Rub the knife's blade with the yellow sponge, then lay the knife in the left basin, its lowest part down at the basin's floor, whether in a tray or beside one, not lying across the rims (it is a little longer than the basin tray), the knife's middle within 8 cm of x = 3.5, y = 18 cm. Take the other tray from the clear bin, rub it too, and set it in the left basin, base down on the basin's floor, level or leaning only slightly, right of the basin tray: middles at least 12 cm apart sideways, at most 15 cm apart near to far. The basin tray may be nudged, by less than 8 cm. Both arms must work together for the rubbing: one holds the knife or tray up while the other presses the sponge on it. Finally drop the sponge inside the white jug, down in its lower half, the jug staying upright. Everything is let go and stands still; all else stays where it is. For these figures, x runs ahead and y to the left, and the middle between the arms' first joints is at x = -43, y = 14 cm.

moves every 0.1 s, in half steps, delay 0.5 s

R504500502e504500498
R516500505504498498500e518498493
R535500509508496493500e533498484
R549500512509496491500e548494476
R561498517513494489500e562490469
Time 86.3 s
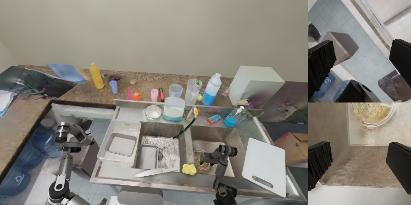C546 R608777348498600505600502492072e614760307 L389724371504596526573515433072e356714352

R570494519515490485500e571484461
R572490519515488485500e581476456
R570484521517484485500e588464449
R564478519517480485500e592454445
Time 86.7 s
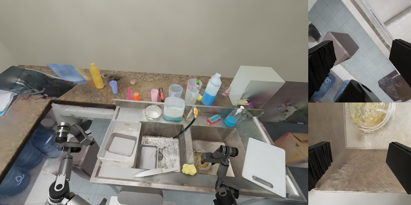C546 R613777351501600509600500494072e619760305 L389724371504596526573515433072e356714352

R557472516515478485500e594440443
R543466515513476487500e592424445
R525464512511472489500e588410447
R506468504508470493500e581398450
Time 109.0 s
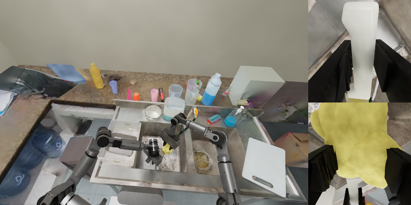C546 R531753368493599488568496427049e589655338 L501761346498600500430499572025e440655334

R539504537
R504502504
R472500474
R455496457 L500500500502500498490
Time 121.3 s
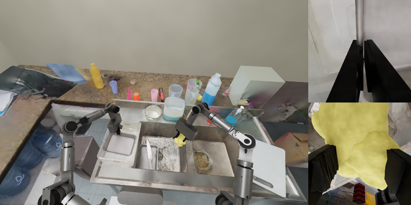C546 R551724370481597488568504427047e612645328 L430755403509599486481488403004e388661356

L535474453496456498498e462472479
L539498453498450498498e456478479
L539506453498450498498
L536506449496450498498
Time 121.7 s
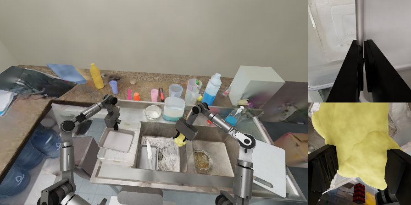C546 R551724370481597488568504427047e612645328 L431734399509598482484484403004e388654352

L540506451496448498498
L540506449496448498498
L548504450498450498498e494476476
L554506450498450500498e508476479
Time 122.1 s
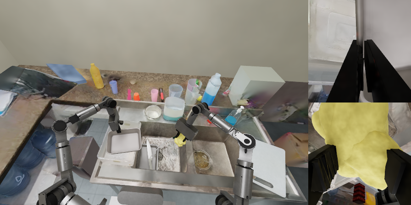C546 R551724370481597488568504427047e612645328 L439730389516598484519481404004e383647347

L567506451498450500498
L575506452500448500498
L581508452500450500498
L585508452500450502498e585468460
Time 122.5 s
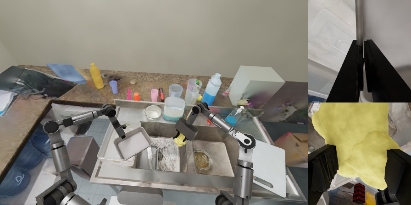C546 R551724370481597488568504427047e612645328 L449731379522597490557479420004e381640342

L587514455500452502498e593480461
L589524457500458500498
R458510497 L584546468502470502498
R415518494 L578562476502480502498
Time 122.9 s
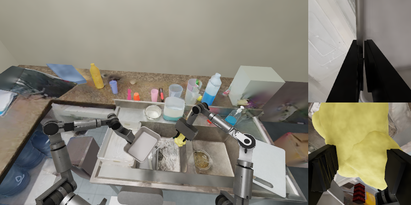C546 R551724370481597488568504427047e612645328 L464733369526597500584478450004e389633335

R405524493 L575572480500484502498e587544508
R407528493 L571578483500490502498e580556518
R413544496 L539548487
R422558500 L504514496
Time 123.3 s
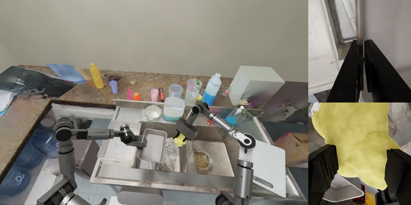C546 R550724371481597488568504427047e611646329 L484736360524597509596478483004e410629327

R460536499
R492510499 Le493506513
Le495506512
hold
